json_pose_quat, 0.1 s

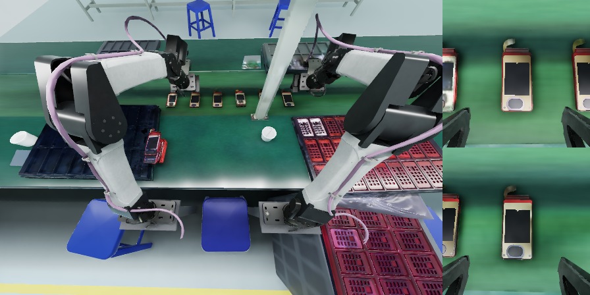R 534 -374 118, 56 1 -83, 1 -100 -1, 75. L 530 154 124, 56 0 -83, 1 -100 0, 75. Camera 22 -20 558, 41 3 -91, 2 -100 -2
{"right": {"position": [0.534, -0.374, 0.118], "rotation": [0.004, -0.957, -0.002, -0.291], "gripper": 0.075}, "left": {"position": [0.530, 0.154, 0.124], "rotation": [0.001, 0.955, 0.004, 0.296], "gripper": 0.075}}

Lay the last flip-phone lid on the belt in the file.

{"right": {"position": [0.534, -0.374, 0.119], "gripper": 0.076}, "left": {"position": [0.529, 0.154, 0.119], "rotation": [0.001, 0.957, 0.002, 0.290], "gripper": 0.076}}
